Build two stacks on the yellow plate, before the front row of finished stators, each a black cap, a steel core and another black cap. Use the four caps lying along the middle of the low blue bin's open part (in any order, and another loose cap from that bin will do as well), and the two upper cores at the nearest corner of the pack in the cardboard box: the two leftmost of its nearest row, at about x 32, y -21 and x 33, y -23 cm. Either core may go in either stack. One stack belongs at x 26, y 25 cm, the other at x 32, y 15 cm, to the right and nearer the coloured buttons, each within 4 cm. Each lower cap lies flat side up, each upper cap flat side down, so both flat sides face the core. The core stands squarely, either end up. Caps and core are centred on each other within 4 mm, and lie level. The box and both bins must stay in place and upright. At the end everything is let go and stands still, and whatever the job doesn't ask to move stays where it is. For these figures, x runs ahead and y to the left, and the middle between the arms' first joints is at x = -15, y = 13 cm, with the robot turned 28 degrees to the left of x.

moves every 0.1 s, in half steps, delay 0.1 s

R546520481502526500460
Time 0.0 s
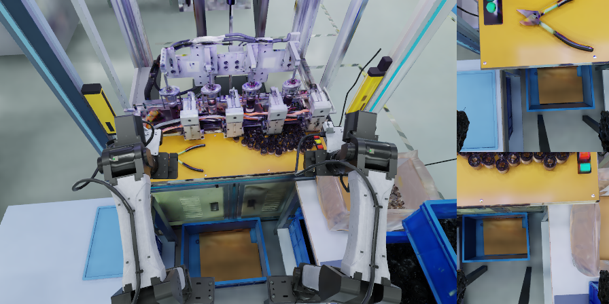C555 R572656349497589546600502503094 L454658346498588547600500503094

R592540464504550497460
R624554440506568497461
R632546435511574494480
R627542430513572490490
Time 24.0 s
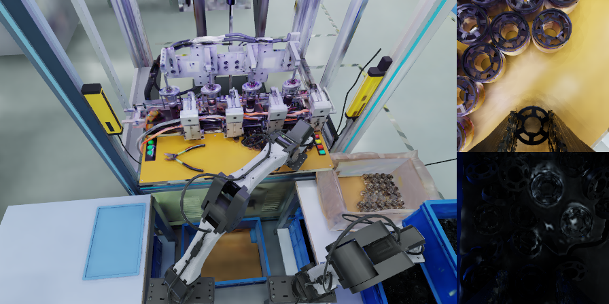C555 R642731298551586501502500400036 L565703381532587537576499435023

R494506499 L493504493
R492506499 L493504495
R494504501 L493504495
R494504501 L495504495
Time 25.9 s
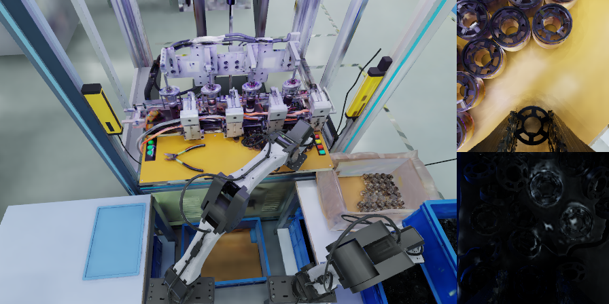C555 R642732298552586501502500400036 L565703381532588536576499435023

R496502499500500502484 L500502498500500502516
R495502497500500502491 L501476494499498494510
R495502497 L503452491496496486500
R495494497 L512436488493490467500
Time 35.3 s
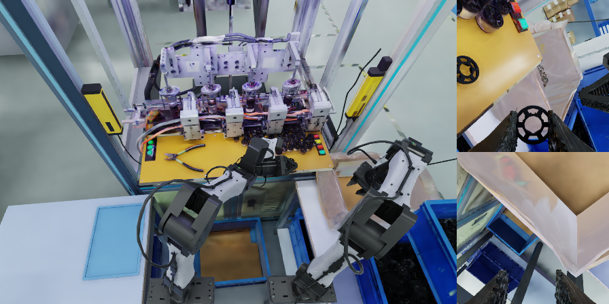C555 R612697349483598513572522434036 L563690368588539528548422460023

R606574508464414453500 L369524544532488616500
R611592509468430464500 L357524532525496624500
R607612500468458479500 L364520521514506619500
R606624494472482486500 L375528513503510615500
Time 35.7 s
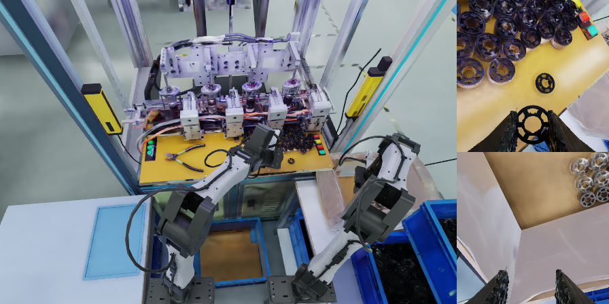C555 R623708350499600492595499469036 L550690377558569543580463452023

R595624487472514490500 L401546499493508586500
R589620476470540490500 L425552483487504561500
R574606470471556492500 L444540476487502536500
R560596467469566495500 L464520487493500523500
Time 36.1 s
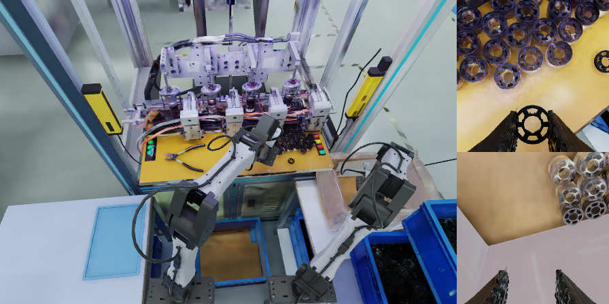C555 R634728349498597477594494467036 L539693379532585542585493448023

R535562466475552496500 L475506496498500514500
R517532467481534497500 L482504499500498510500
R503510469486520498500 L486502500499498506500
R505504477488512498500 L492502501
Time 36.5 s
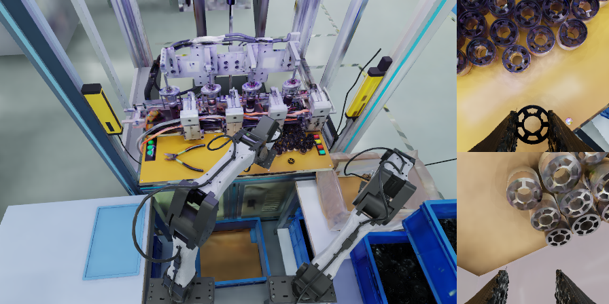C555 R639737347493595471585490448036 L536694378527588540585498448023

R505504477490508498500 L494500501
R507506479490506498500
R505508481492504499500
R504508483492504501500
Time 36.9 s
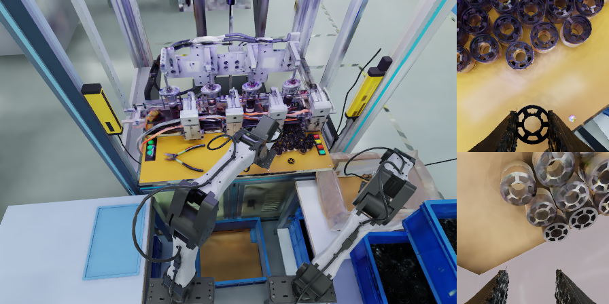C555 R639737346493595469583488446036 L536694378525588540585499448023

R502508488494502501500
R501506494
hold
hold
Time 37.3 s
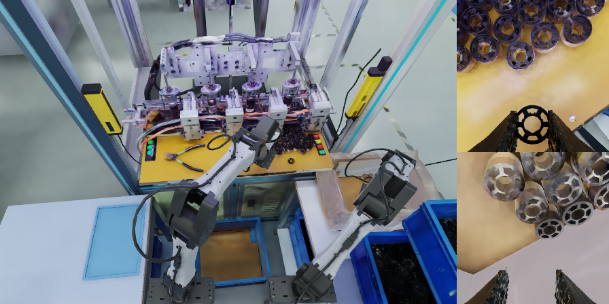C555 R640738344493594466582486445036 L535694378525588540585499448023

hold
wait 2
R506514497496498503500 L504516501
R513528490491498505500 L505532503
R518538485493498505500 L504544501
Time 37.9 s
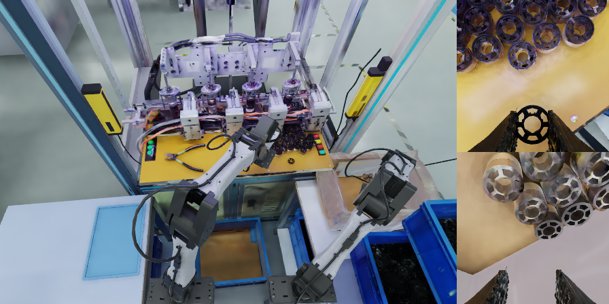C555 R640739344493594466582486445036 L535694378525588540586499448023

R519540477494498503500 L504554501
R517530477 L504548501
R516528483 L505536505
R511530492 L505524505
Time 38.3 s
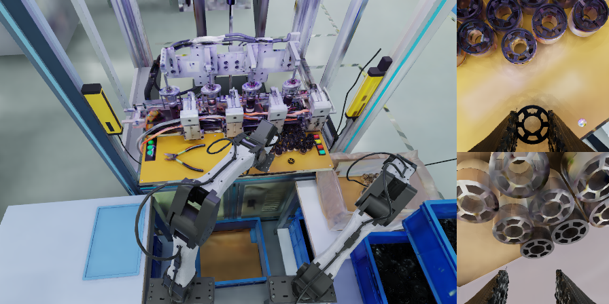C555 R643743341491592462582486444036 L535700377524589539586499448023

R505534495 L505520503
R504532497 L504518501
R504528497 L502516502
R504522499 L502512502
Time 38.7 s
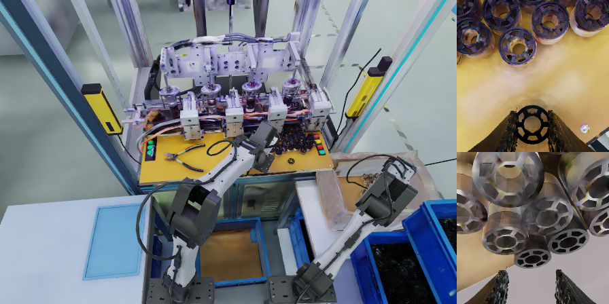C555 R643746341491592462582486445036 L535702378525588540586499448023

R504518499 L502512502
R504516499 L502512500
R502516498 L502512500
R502516498 L502512500
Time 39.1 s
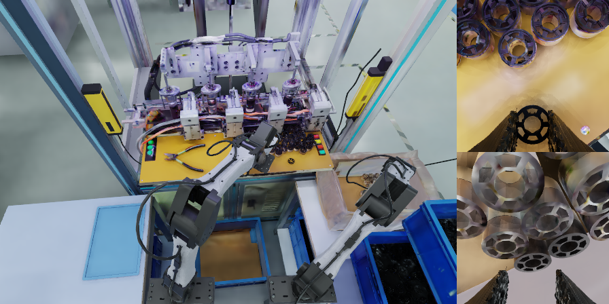C555 R643746341491592462582486445036 L535702378525588540586499448023

R502514498 L502508500
R504508501
R504504501
R502502500
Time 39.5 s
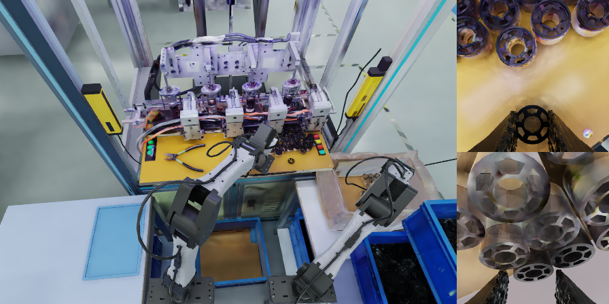C555 R644748341492592463583486446036 L536703378526588540586499448023

hold
hold
hold
R500498500500502502483 L500502498500500502516
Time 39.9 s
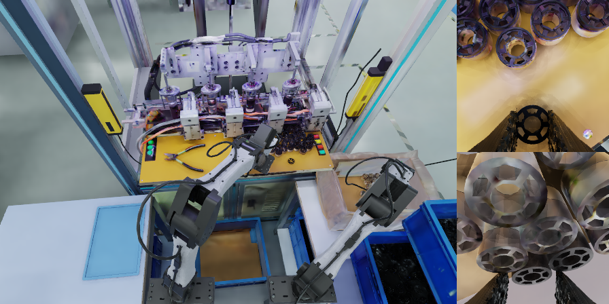C555 R644748341492593463583486446036 L536703378526588540586499448023

R500498500500502502483 L500502498500500502516
R500498500500502502491 L500502498500500502510
R498498500500502502493
R498498502500502502493
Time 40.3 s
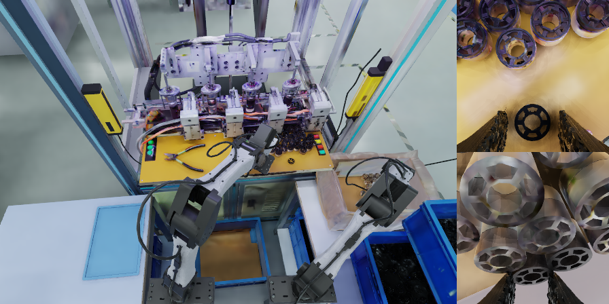C555 R644748340492593463583486446025 L536703378526588540586499448038

R498498502500502502493
L495476491500502500500
L489452483500506498500
R499484504 L473432472505512493500
R497470507 L459412460510520488500
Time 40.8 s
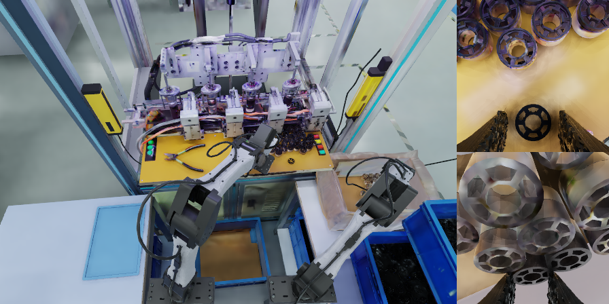C555 R644748340491592463583486446025 L535703378525588540585499448038

R490454512504498499490 L438398449521526479500
R482444515506496499490 L429392446528532471500
R473426522514480498504 L429396444533536465500
R470404529522466499500 L436398449539542462500
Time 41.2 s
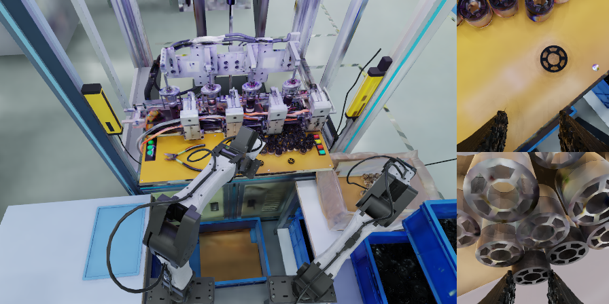C555 R644747340491592462583486446025 L522695370533585542581497442038

R464376544532438497500 L440400449542544459500
R467362564543418493490 L441400446544548459500
R456354567550400494490 L443396444549550460500
R447352567550390494504 L444396440551552460500
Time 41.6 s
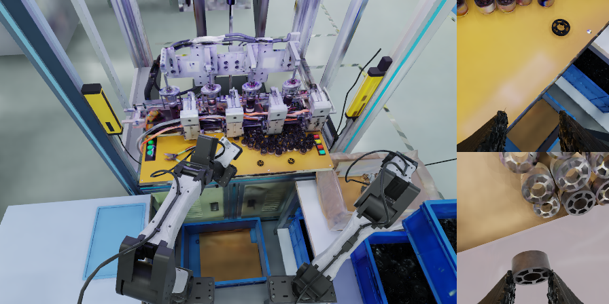C555 R638732342498595469595492469025 L506687362551572547573493432038

R437350562545384491500 L434406441547542464500
R427350562539382488500 L425416445542532469500
R411360566526378482490 L458436452529526477500
R401372570517376477490 L498454458518524483500
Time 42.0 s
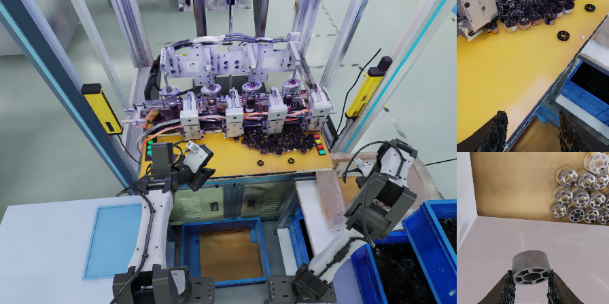C555 R628711349511599489598491520025 L489678359563555555567496426038

R385390570504374471504 L528464461512524488500
R378400565495374464500 L527468467509520491500
R378412559490380461500 L524470472509514493500
R379418557490386459500 L520470475507512493500
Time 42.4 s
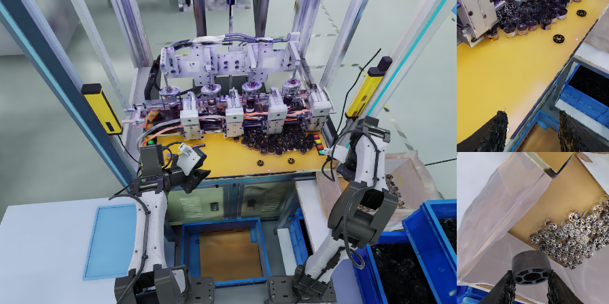C555 R608696362524597503565482574025 L488676357568551553563497422038

R383432556495404464500 L517472479507510493500
R388440560499418470490 L514482486503508493500
R396456560503440479490 L507492493
R404476559502456486504 L504496497
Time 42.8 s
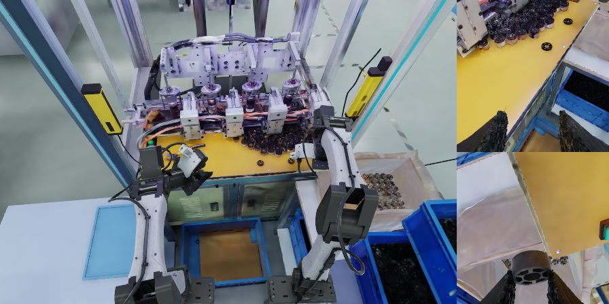C555 R586691370533594511518483597025 L490673354572548551559498419038

R416500549498472490500 L500496502
R425516540495480493500 L498498502
R442510529497490494490 L498498502
R451498524501496496504 L499498504
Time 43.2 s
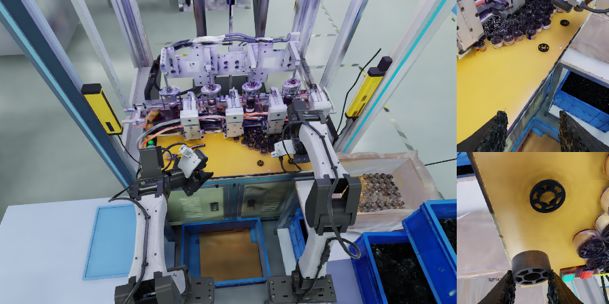C555 R572694378533594512500487599025 L491673353572547550559497419038

R464490518 L499498504
R472486512506498497500 L499498504
R481484507506498497490 L498498502
R487484506508498497490 L498498502
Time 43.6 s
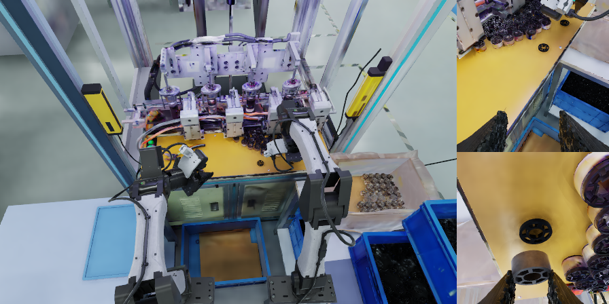C555 R567696380533594510499490599025 L491673353572547550558497419038

R489484506508500497504 L498498502
R489484506508500497500 L498498502
R489484506508500497500 L498498502
R489482508508498497500 L498498502
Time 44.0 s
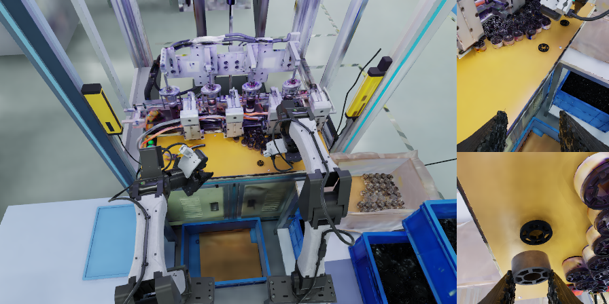C555 R567696380533594510499490599025 L491673353572547550558497419038

R491484507508498497500 L498498502
R497486507508500499490 L498498502
R501488504506500499504 L498498502
R503490504 L498498502
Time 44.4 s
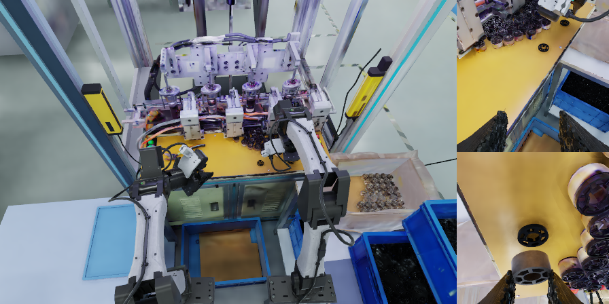C555 R566695380534593511498489599025 L491673353572547550558497419038

R501490504
R501490504504500501490
R501490504
R501490504504500501504
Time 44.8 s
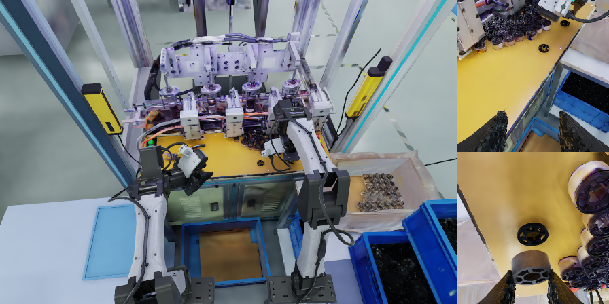C555 R566695380535593511498489599025 L491673353572547551559497419038

R501490504
R501492504
R499492504
R499492504
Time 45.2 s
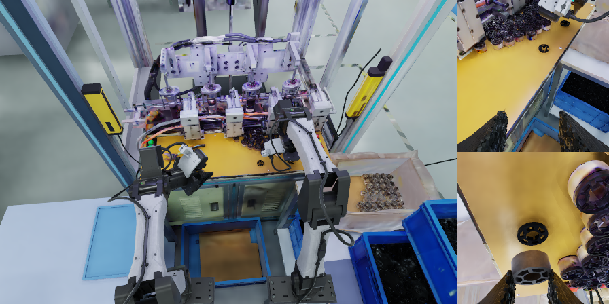C555 R566695380535593512498488599025 L491673353572547551559497419038

R500496502
hold
hold
hold
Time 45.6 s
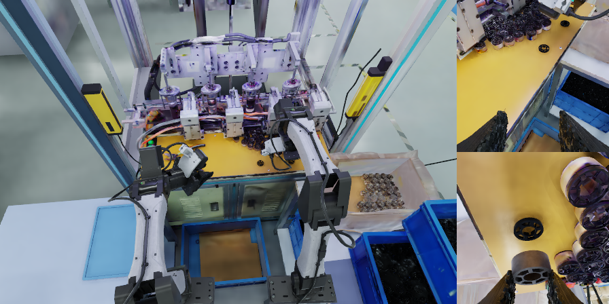C555 R566694381535593513498486599025 L491673353572547551559497419038

R500504498498500500490
R500504498
R500504498498500500504
R500506500
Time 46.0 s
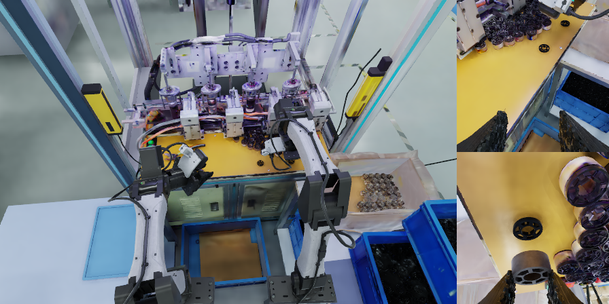C555 R566694381535593514498486599025 L491673353572547551559497419038

R498508500
R498514500
R498520502
R500526500
R500532498
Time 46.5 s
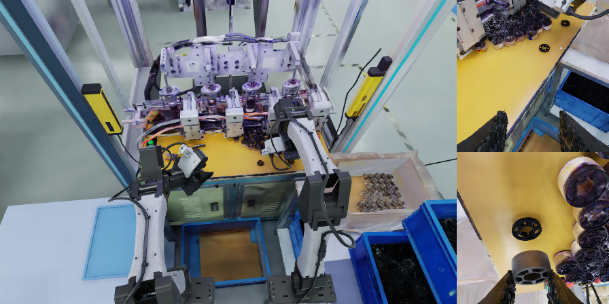C555 R566694381535593514498486599025 L491673353572547551559497419038

R499528496
R500524498
R500524498
R499524496
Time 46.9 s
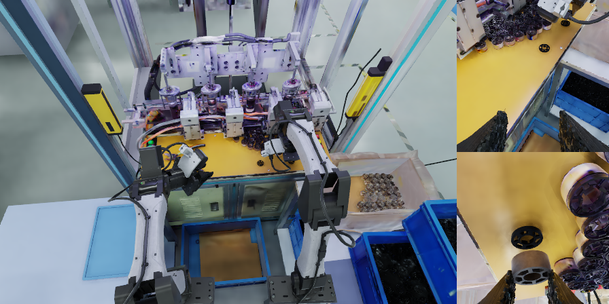C555 R566696381535593514498486599025 L491673353572547551559497419038

R499522494
R501520494
R499518496
R501516494
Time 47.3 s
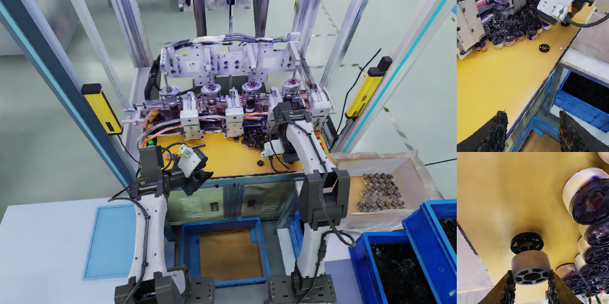C555 R566698381535593514498486599025 L491673353572547551559497419038

R499516494
R501516494
R499514494
R501512494496500501490
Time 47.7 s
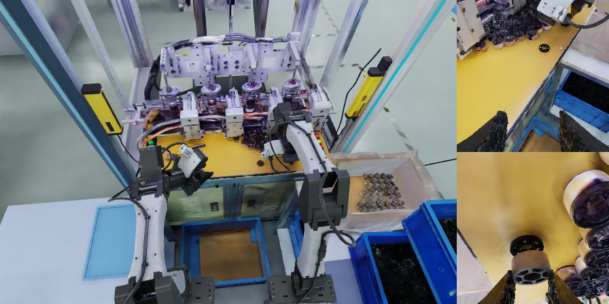C555 R566698381535593514498486599025 L491673353572547551559497419038

R499512494496500501504
R499512494
R499508496
R500506498498500500490
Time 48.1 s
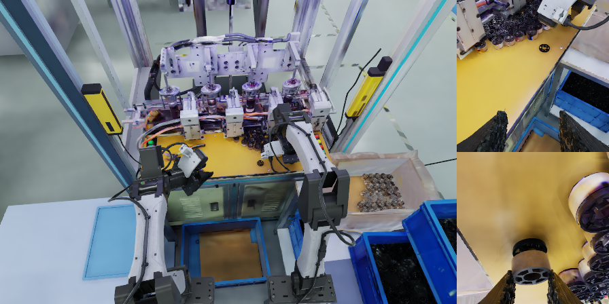C555 R566699381535593513498487599025 L491673353572547551559497419038

R500504498500500500504
hold
hold
hold
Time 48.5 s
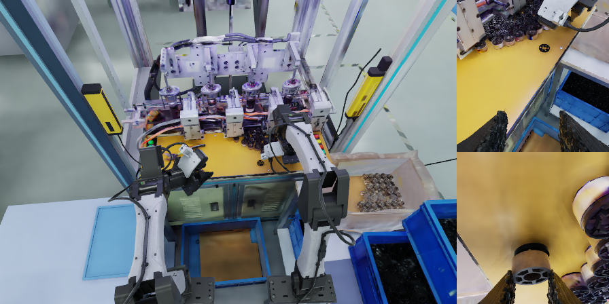C555 R566700381535593513498487599025 L491673353572547551559497419039

R500496502500500500516
R500496500500500500516
R498490500500500500510
R498484500
